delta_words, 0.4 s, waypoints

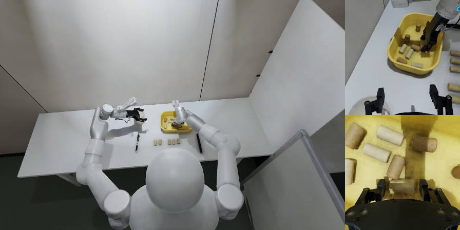R 28 1212 704, -7 96 28, 97 0 25, 50. L -203 1060 694, 75 58 31, 38 0 -92, 71. Camera 1248, -1 84 55, 100 1 0

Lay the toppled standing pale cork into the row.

R down 14 near 1 tipaway 0 open 1 L right 0 tipaway 0
